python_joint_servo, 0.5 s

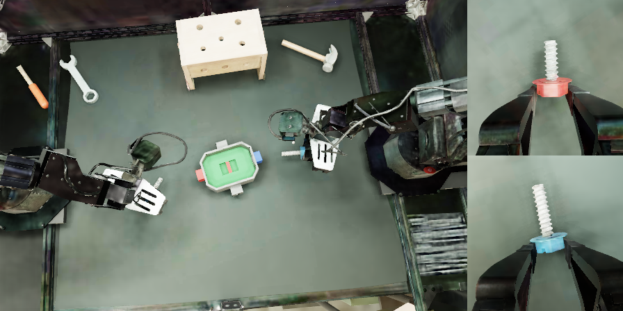R joints -11 -13 58 10 31 -4, 26 -215 34, -4 26 -97, 97 -21 -9, 25. L joints -14 -1 45 12 38 -83, -48 172 33, 9 -18 -98, -51 -85 11, 27. Camera -172 -24 810, 26 -2 -97, -9 -100 -1
right.servo_j([-0.183, -0.226, 1.006, 0.167, 0.540, -0.076])
right.gripper.move(0.025)
left.servo_j([-0.251, -0.025, 0.789, 0.204, 0.660, -1.443])
left.gripper.move(0.027)

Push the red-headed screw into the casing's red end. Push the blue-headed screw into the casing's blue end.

right.servo_j([-0.265, -0.191, 1.026, 0.498, 0.368, -0.851])
right.gripper.move(0.014)
left.servo_j([-0.168, 0.011, 0.799, 0.344, 0.418, -0.712])
left.gripper.move(0.014)
